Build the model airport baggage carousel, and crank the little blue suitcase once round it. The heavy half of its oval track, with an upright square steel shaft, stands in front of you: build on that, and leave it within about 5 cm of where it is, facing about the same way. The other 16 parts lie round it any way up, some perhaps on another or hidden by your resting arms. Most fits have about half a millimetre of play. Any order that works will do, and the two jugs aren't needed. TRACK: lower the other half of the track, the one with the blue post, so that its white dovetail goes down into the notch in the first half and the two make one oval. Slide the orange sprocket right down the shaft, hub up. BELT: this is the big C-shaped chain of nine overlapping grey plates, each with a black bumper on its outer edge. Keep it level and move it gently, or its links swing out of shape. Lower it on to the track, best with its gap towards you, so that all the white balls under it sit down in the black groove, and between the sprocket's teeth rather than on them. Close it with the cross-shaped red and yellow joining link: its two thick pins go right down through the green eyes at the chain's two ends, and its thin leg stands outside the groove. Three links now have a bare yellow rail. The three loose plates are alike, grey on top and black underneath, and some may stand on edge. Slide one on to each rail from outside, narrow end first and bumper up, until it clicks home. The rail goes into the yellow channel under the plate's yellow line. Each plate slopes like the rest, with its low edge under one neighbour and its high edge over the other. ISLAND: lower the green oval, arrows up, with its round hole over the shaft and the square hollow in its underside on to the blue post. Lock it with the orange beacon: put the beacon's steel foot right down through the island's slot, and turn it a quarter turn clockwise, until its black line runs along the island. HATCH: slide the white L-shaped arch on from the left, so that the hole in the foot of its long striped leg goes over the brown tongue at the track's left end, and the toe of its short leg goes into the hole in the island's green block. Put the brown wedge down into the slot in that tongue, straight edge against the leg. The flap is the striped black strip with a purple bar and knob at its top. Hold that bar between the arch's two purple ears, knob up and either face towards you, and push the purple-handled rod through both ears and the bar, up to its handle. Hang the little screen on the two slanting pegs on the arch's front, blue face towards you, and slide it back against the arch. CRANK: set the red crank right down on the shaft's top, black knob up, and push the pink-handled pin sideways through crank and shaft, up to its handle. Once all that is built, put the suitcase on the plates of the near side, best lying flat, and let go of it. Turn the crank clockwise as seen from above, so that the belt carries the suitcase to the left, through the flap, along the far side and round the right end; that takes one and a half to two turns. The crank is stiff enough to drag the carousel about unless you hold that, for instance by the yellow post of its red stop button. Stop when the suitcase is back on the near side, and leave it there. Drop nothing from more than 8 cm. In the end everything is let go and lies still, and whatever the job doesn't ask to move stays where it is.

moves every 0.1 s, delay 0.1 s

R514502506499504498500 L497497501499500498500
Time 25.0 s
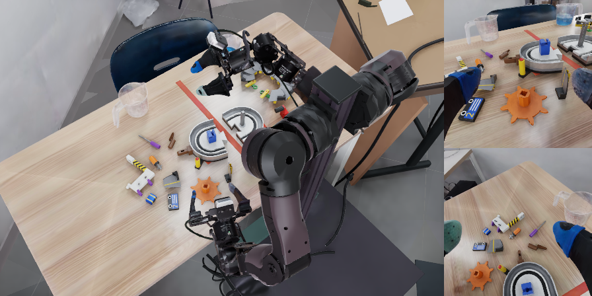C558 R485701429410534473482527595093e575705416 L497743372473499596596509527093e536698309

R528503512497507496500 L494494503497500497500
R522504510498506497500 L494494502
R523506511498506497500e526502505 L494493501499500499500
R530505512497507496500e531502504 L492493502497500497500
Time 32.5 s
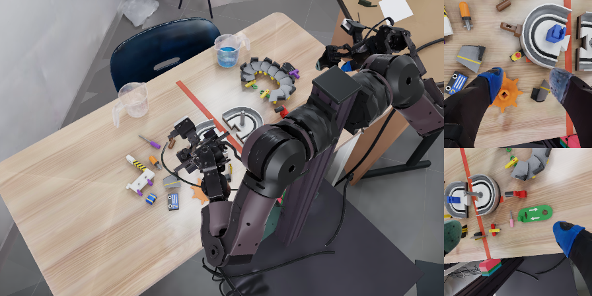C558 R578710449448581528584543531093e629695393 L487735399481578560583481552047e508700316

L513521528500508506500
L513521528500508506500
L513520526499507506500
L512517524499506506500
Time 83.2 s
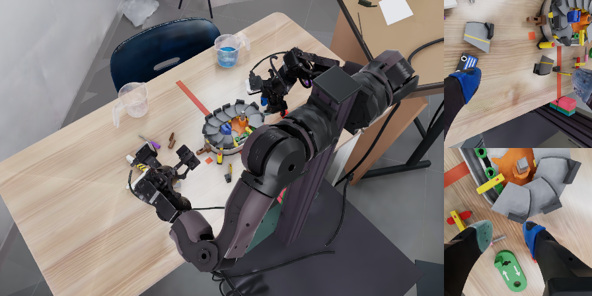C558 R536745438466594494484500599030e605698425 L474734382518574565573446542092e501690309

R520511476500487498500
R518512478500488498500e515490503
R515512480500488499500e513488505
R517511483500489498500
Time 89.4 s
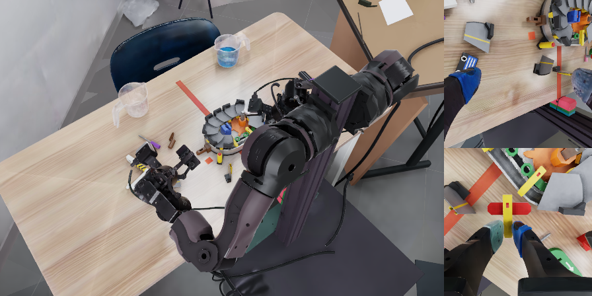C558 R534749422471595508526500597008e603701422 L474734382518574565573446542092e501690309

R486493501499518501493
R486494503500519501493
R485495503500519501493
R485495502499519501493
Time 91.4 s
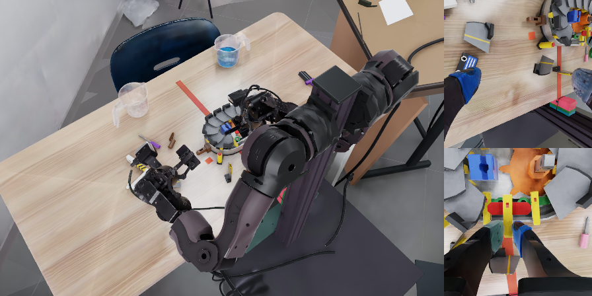C558 R520752424485596524587501550008e579711395 L474734382518574565573446542093e501690309

R502502500
R502502501
R502501501
hold
hold
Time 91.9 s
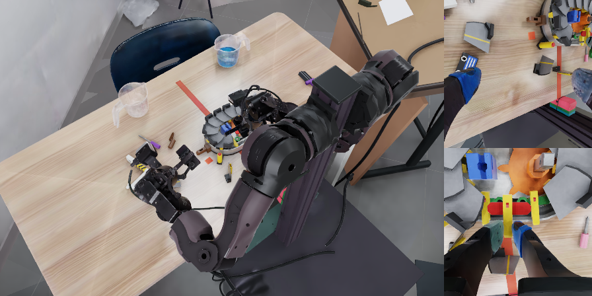C558 R520752424485596524587501550008e579711394 L474734382518574565573446542093e501690309

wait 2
R500501500
R500502500502500500493
hold
R501503499501499500493
R500503499502498501493
R500503498
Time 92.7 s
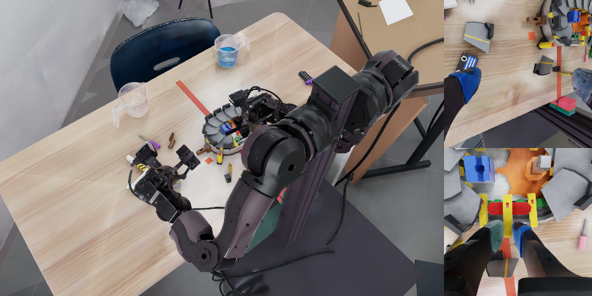C558 R520753425484595528586500550008e579711394 L474734382518574565573446542093e501690309

R501504497
R500504498
R500503499
R500502499
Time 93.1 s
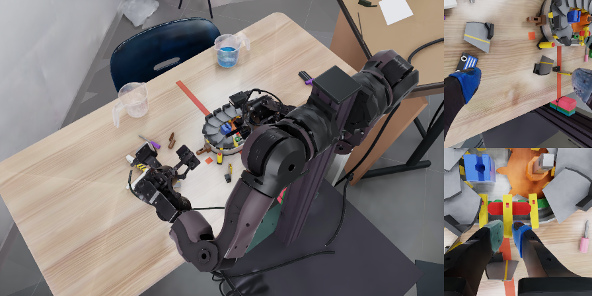C558 R520754424484595528586500551008e580712393 L474734382518574565573446542093e501690309

hold
hold
R500502499
R500502499
R500503499501500500493
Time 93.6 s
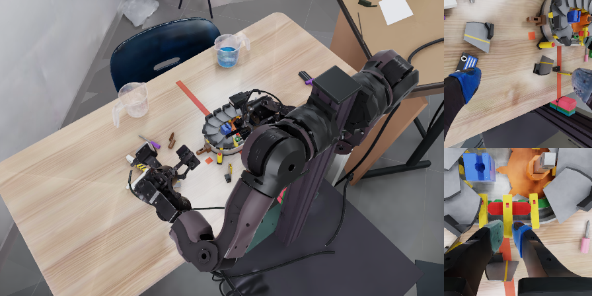C558 R520754424484595528586500551008e580712393 L474734382518574565573446542093e501690309

R500504499
R500504498
R500503498
R500503498
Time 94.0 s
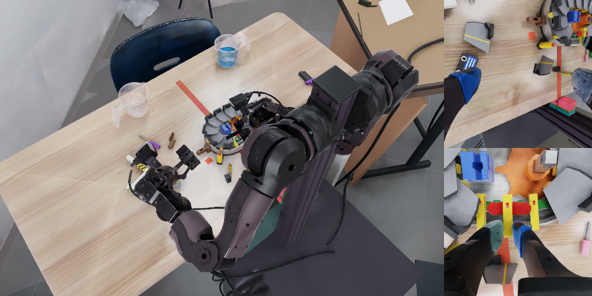C558 R520755424484594529586499551008e580712393 L474734382518574565573446542093e501690309

R500503499
R500503499
R500502499
R500502499
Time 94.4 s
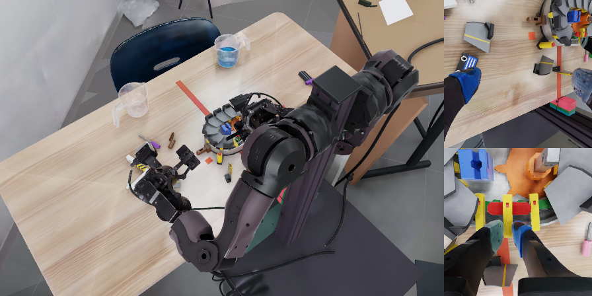C558 R520756424484594529586499551008e580712393 L474734382518574565573446542093e501690309

R500502499
R500502499
R500503499
R501505499
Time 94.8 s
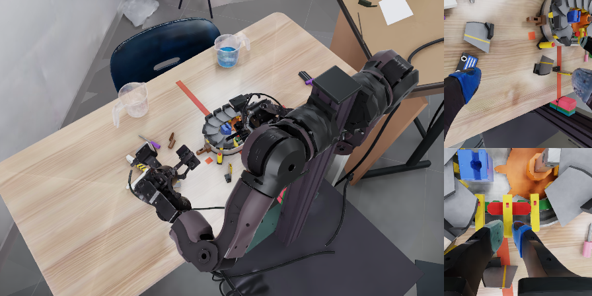C558 R520757424483594529586499551008e580712393 L474734382518574565573446542093e501690309

R501506499
R501505499
R501502499
hold
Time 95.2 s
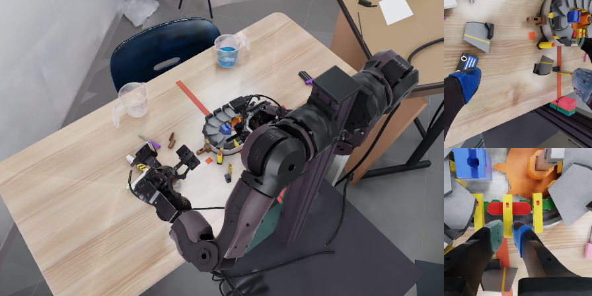C558 R520758424484594529586499551008e580712392 L474734382518574565573446542093e501690309

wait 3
R500502500
R500503500500499500493
R500504499
R500505500
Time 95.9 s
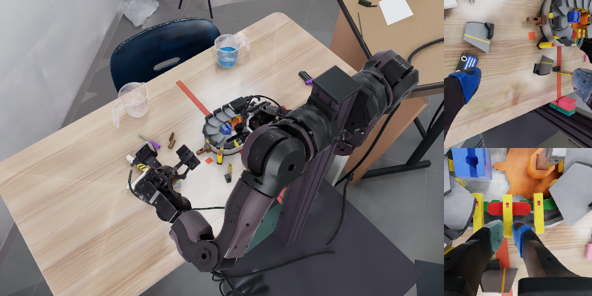C558 R520759424484594529586499552008e580712392 L474734382518574565573446542093e501690309

R500506500499499500493
R500505500
R501503500
R501502500
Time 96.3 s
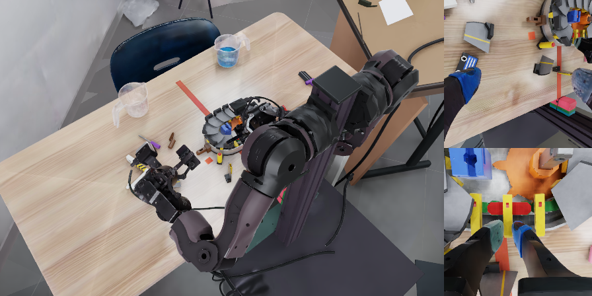C558 R520761424483594528585500552008e580712392 L474734382518574565573446542093e501690309

hold
R501502499
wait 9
R501501500500499499514
R501501500500499499512
R500501500500499500508
hold
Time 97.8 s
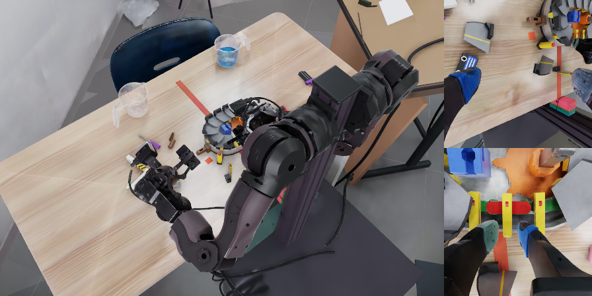C558 R520761424483595528585500553019e580712392 L474734382518574565573446542093e501690309

hold
hold
R501494498
R502488497
R502483497
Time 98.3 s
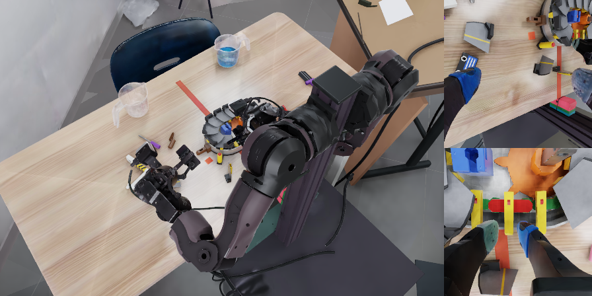C558 R521759423483595527584500554019e581712392 L474734382518574565573446542093e501690309

R502481496
R502477496
R503474495
R501483498
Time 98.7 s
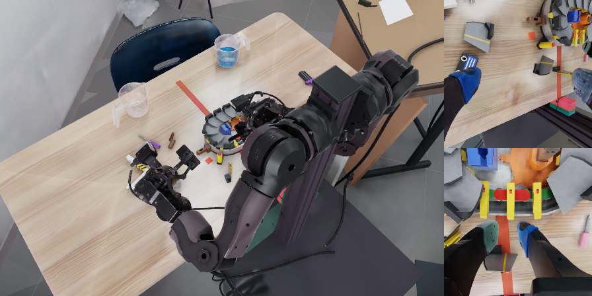C558 R522751421483595527584500554019e582712392 L474734382518574565573446542093e501690309

R499494500
hold
hold
R502500499500495500511
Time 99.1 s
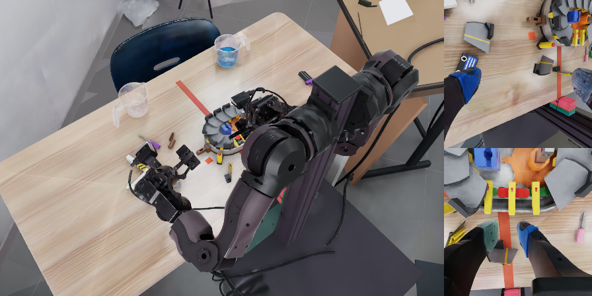C558 R522749421482595527584500554019e583712393 L474734382518574565573446542093e501690309

R503500497500489500511
R505501495500484500506
R506502494501481500500
R507502495501480500500
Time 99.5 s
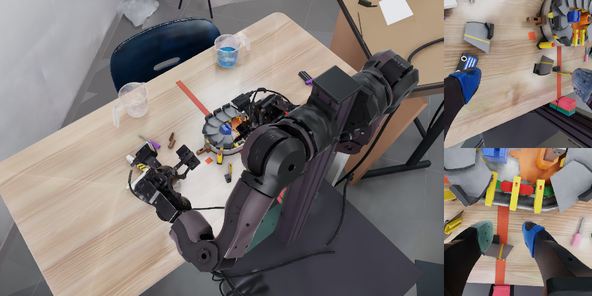C558 R523750419477595523572500570029e587712395 L474734382518574565573446542093e501690309

R508502494500480500500
R508501495501480500500
R507501495501480500500e518497519
R507501495501480500500e516496520
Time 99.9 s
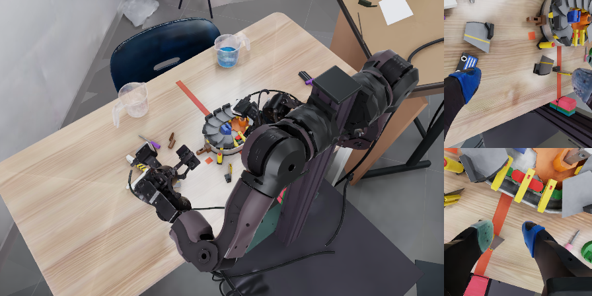C558 R526751415472595512545502589029e593712399 L474734382518574565573446542093e501690309

R507500499502480500500
R505499499502480501500
R505500497501480501500
R505500497501480501500
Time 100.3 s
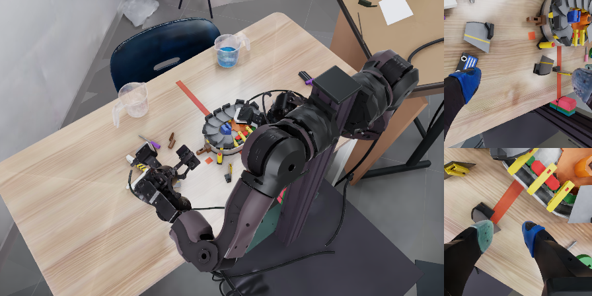C558 R529751413469595505521502598029e598710404 L474734382518574565573446542093e501690309

R505499497501480501500
R505499497501480501500
R504499497501480501500
R505499497501480501500
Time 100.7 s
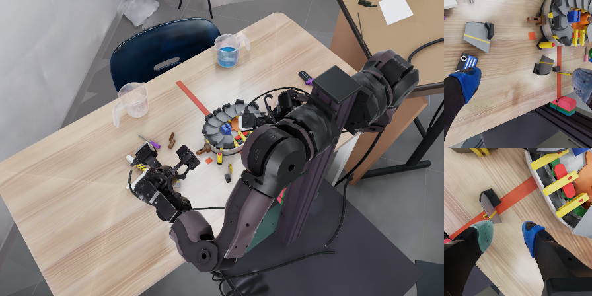C558 R531752410468595495492502600029e601708409 L474734382518574565573446542093e501690309

R504499497501480501500
R505500497501480501500
R504500497501481501500
R503500500501489500500
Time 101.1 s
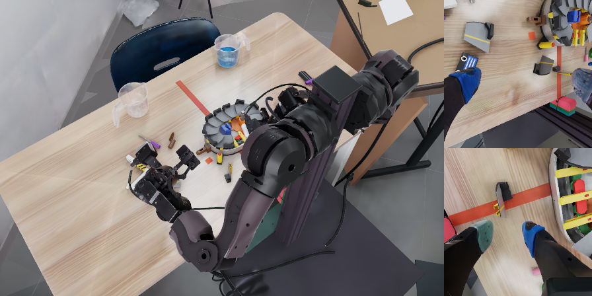C558 R533752408469594486464502593029e603706413 L474734382518574565573446542093e501690309

R503500500501489500500
R503500497501484500500
R503501499501488500500e499491518
R502500500501491501500e499489520
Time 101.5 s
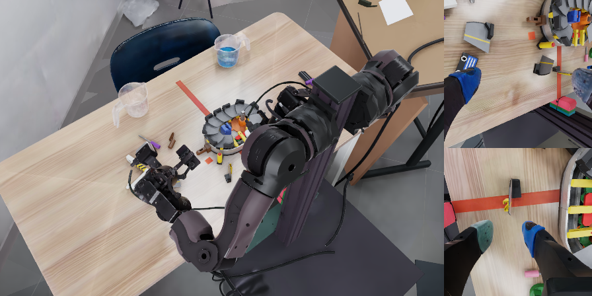C558 R534752406472594480448502586029e603705417 L474734382518574565573446542093e501690309

R503500503502489500500
R501500504501493500500
R499500503
R500500502
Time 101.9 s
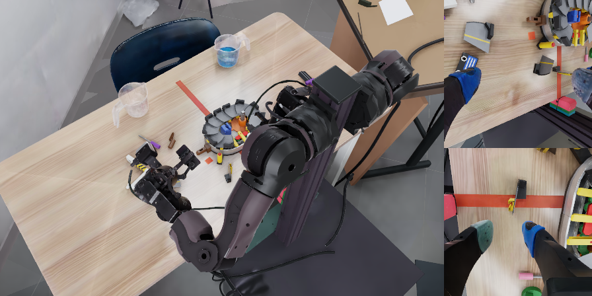C558 R535752406473594479441501581029e602703421 L474734382518574565573446542093e501690309

hold
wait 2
R497506500502500500500
R494513498502501499500
R495510496
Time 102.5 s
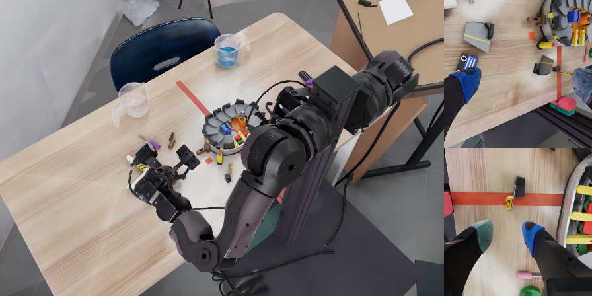C558 R535755407475595481441500581029e602703421 L474734382518574565573446542093e501690309

R495508494e493498506
R495509496501501501500e494497508
R496510501
R497506502
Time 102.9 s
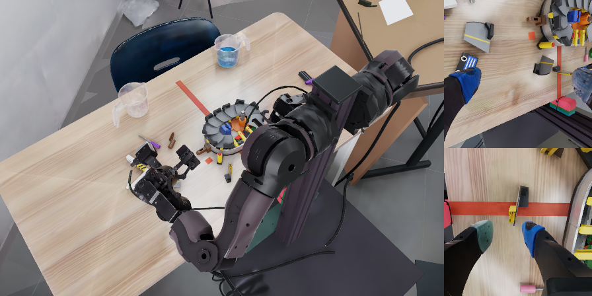C558 R533759405474595481441500581029e599703421 L474734382518574565573446542093e501690309

R497504500
R495504498
R496506499e494498505
R497506498e494498505
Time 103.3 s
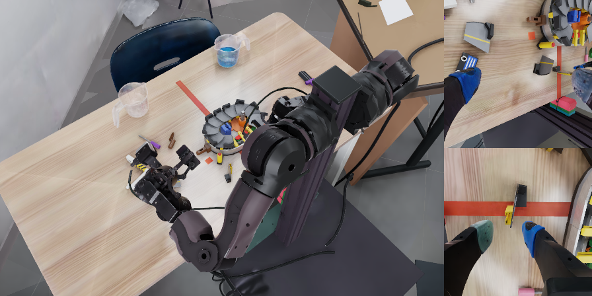C558 R532761404474595481442500581029e598703422 L474734382518574565573446542093e501690309

R497506500
R497503501501501500471
R497501500500501500471
R497499500500500501485
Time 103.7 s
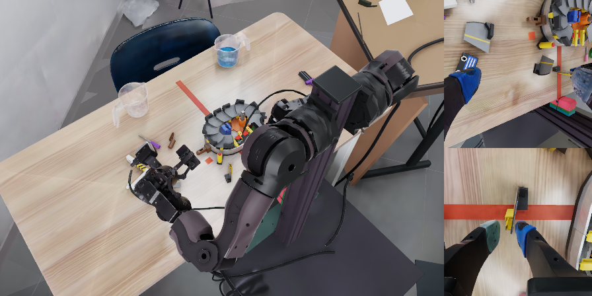C558 R532763404474595482442500581008e597703422 L474734382518574565573446542093e501690309

R498499500500500500493
R499500500500500500493
R498499500500500501493
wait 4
R499488500 L502500502501500506460
R499475501501498501493 L504500504502499511460
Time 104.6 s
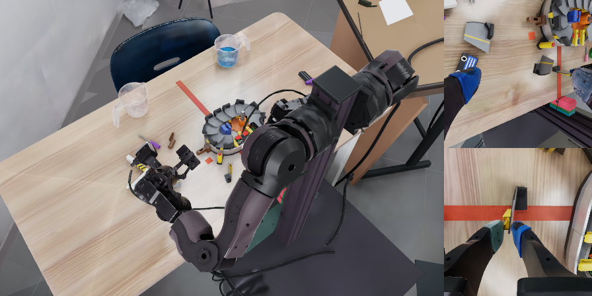C558 R532761404475595481441501581008e597702423 L474734382515574565575449542078e503691309

R495475504502492507493 L508499505503500515460e523511495
R495483509503487511493 L510500504503500517464e526511495
R498489510504485511493 L510499506505500517477
R499490510504485510493 L510500505504501517492
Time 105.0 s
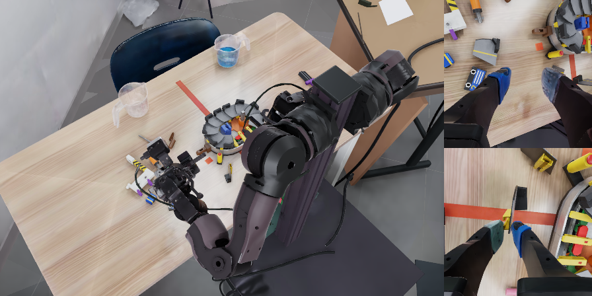C558 R529753405465591479430490571008e599699426 L476734385496572569586467540024e510693307

R499491508504484510493e506483517 L511500505504502517500
R498490509504484511493e505482517 L512500505505503517500
R499490511505484511493 L512500504505504516500
R498490511505485510493 L512501504505505516500
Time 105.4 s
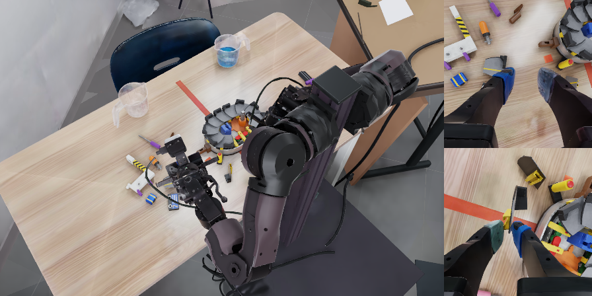C558 R528749407456586474419474552008e602694431 L479733387480564574593489535024e518694305

R499490508504484510493 L512501505506506516500
R498490509504484510493 L512501505506507515500
R499492510504485510493 L511501504505507515500
R499492511505486510493 L510502504505507515500
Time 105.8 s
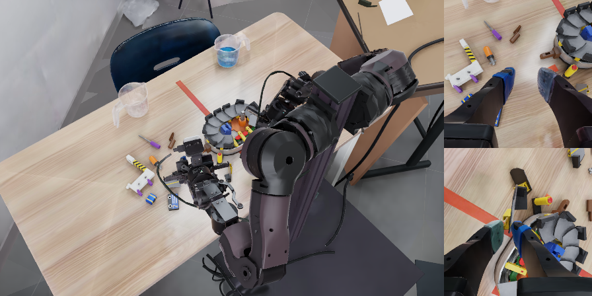C558 R527745409450579465414459530008e603690435 L483731390473550582596511525024e523694304

R498491511505486510493 L510502504505508515500
R497490511504485510493 L509502503505508515500
R497490511504485511493 L509502503506509515500
R497491512504485511493e501499500 L509502503506509514500
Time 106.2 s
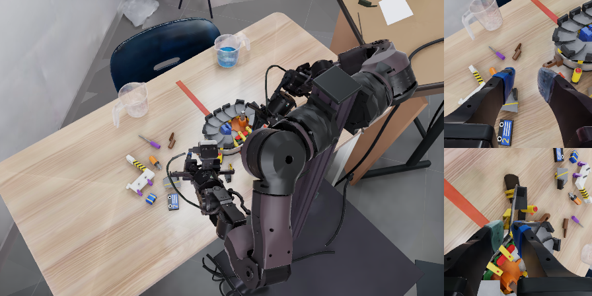C558 R525741411447573457417444508008e603686437 L486731392474535590594531515024e525693304

R497491511504485511493e501502498 L508502504505510514500
R495491509503487511493 L507500505505510515500
R497492505503486510493 L506500505505511515500
R495490507503485511493 L506500505505512514500
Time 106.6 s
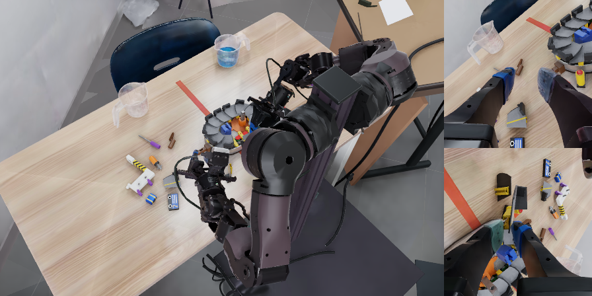C558 R525738414446567448428432488008e602686438 L490731393481522596587549506024e523694304

R496491507503487509493e495505498 L505500505504512515500
R496494507503490507493e497508496 L506499505504512515500
R496496502500496505493 L503500503503508508500
L502500503502508508500
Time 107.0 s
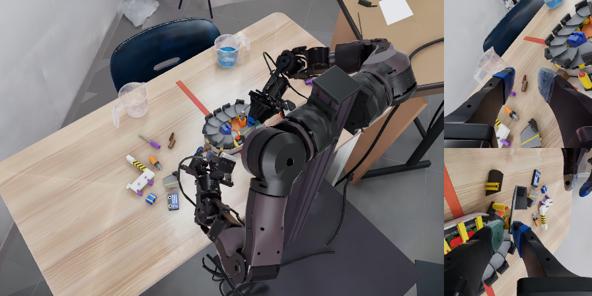C558 R523735417448563443438426475008e600686438 L492731395492514599577563497024e519695306

L505499504503511512500
L503499503502508509500
Re502507495 L503500503502508508500
Re502507495 L505499504503512511500
